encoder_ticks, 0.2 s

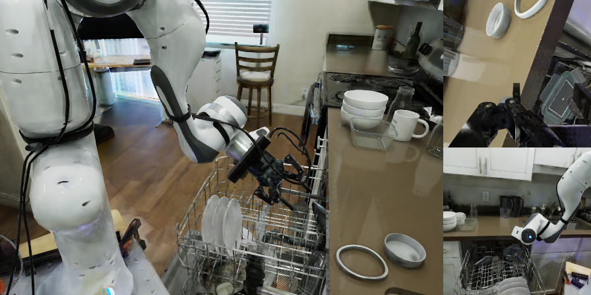R joints -10 1 11 -148 -93 125 30, 477 -162 30, 33 -81 -48, -58 23 -79, 62. Camera -30 -507 493, 52 71 -48, 81 -59 1
1936,2062,2169,359,994,3471,2385,62

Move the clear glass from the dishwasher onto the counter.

1956,2128,2193,439,1073,3488,2177,89
